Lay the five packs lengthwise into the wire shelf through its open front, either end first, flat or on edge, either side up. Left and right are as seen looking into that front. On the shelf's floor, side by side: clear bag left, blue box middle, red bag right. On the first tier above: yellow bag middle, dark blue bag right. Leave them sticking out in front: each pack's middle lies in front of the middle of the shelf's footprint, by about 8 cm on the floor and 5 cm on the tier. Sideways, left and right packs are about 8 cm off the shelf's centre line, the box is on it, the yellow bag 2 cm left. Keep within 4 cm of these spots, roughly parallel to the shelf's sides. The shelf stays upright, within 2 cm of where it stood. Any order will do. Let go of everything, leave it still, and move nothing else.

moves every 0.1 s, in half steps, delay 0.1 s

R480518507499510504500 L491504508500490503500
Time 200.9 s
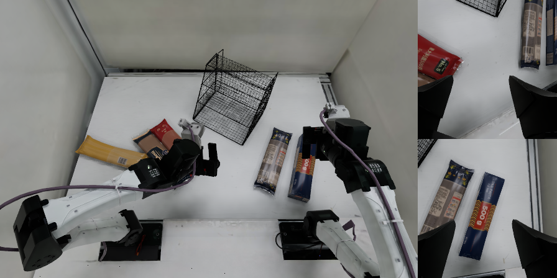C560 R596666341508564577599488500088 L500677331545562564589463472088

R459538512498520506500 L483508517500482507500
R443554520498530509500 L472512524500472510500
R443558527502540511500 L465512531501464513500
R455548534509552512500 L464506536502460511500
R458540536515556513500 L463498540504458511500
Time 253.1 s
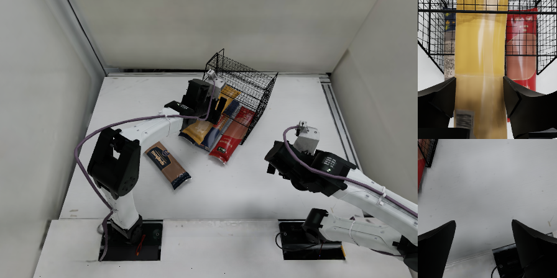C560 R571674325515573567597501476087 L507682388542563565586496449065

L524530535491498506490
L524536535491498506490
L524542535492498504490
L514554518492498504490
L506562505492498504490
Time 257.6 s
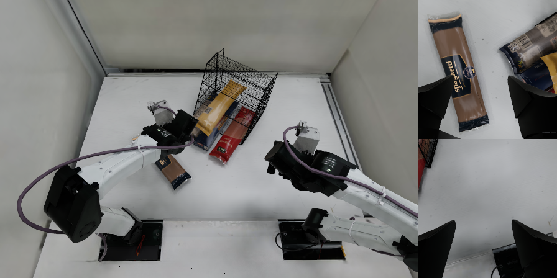C560 R571674325515573567597501476087 L464683355467568566586493550084

L440518471494468511500
L446516475493474512500
L448516476492478514500
L448516476492478514500
L447518478492478514500
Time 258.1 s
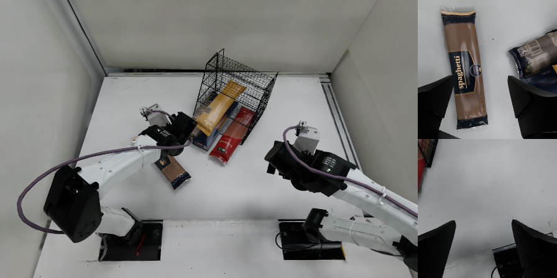C560 R571674325515573567597501476087 L460685352461568562579490561084

L445520477491478516500
L445520477491478516500
L451518479491482516500
L457514481491486516500
L460512483491490516500
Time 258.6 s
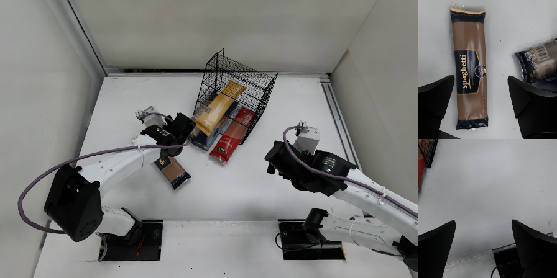C560 R571674325515573567597501476087 L457686351457569558574490567084

L462510484490490517500
L463510486490492517500
L463510486490492517500
L468506489492494514500
L479502492496496509500
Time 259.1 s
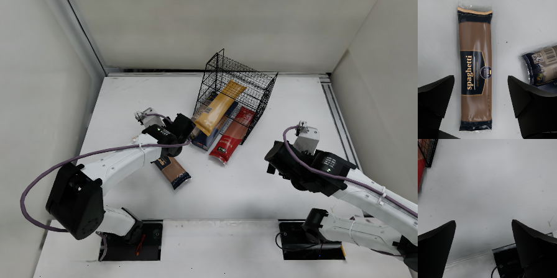C560 R571674325515573567597501476087 L455687349452569555572494569084

L489498494498498506500
L497500498
hold
hold
L504500501
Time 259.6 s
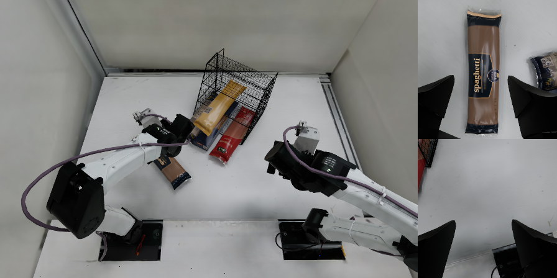C560 R571674325515573567597501476087 L452687348448567553571499571084

L504500501
L504500501
L503498502
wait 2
L504500501
L506528499503502500500
L507558498504502501500
L505586496
L510594500506502502500
L517574507510504500500
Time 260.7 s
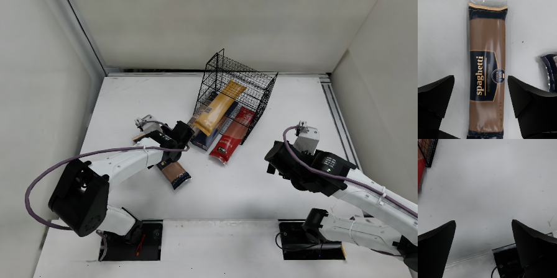C560 R571674325515573567597501476087 L451696346447567552571501571084

L518562513511504498500
L517554517512502497500
L513548517512500497500
L511542513510500497500
L510532510510502497500
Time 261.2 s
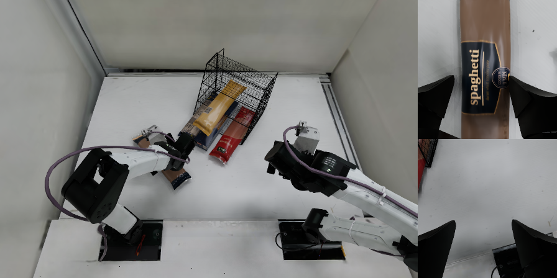C560 R571674325515573567597501476087 L452710346447566553571501570084

L510526510508502499500
L507522508506502499500
L506524502
L505524494497502500460
L504526491494504498460
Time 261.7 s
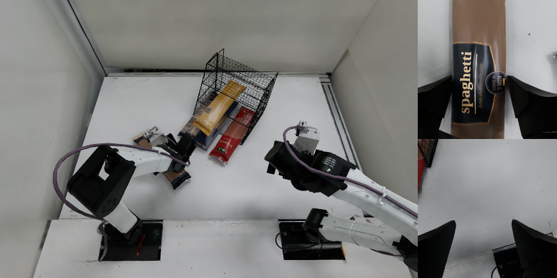C560 R571674325515573567597501476087 L452712349447563557571496571080

L505526486492504497460
L505528486492504497460
L505526486492504497460
L505526486492504497460
L505528486491504496490
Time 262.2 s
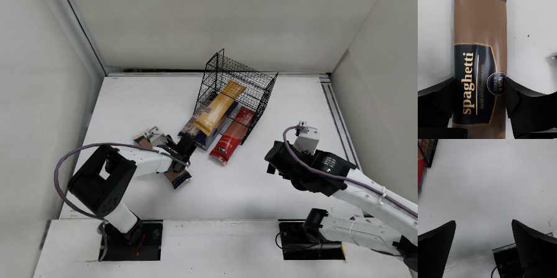C560 R571674325515573567597501476087 L452712349446562557571496571066

L505528486491504496490
L505512486491504496490
L505496486491504496490
L505460486491504496490
L505424486491504496490
L507378490492504497490
L509340502
L518320509508508496490
L520320500510514497490
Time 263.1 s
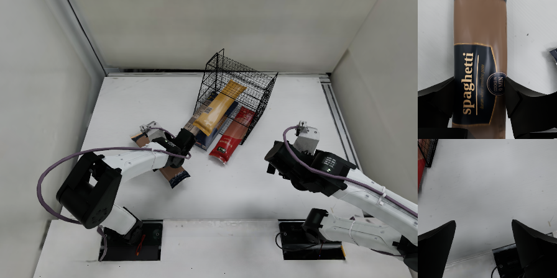C560 R571674325515573567597501476087 L453700347448567553571500570066

L528366479506530502490
L536410464502544504490
L544442460501554506490
L549456464503558502490
L550462465506558502490
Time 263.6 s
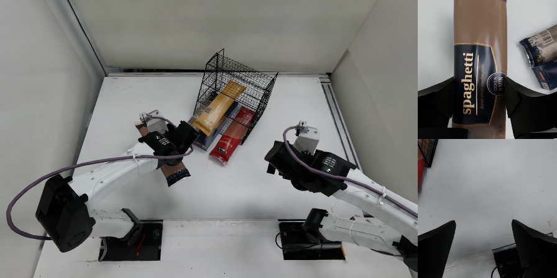C560 R571674325515573567597501476087 L459682343460566563584499555066

L557462473508558499490
L565458479511558496490
L569456481513560492490
L570456482513560492490
L571454481514560491490
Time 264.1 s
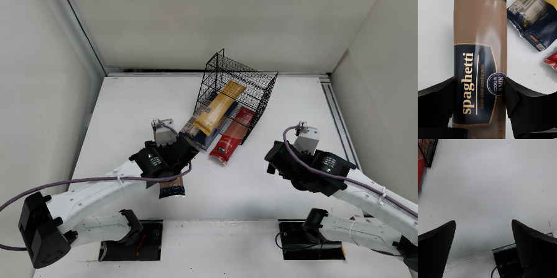C560 R571674325515573567597501476087 L467680335481567572597502523066

L574452480513560489490
L580452479512560487490
L581450478513562485490
L582450476513562485490
L585448476513562482490
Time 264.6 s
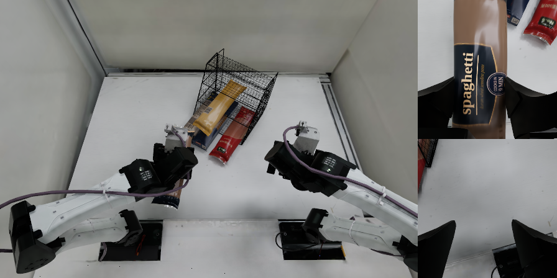C560 R571674325515573567597501476087 L475678328505568573599504489066

L587446477513562479490
L602452500514560478490
L615458523512556477490
L606458531515544476490
L606462555513532475490
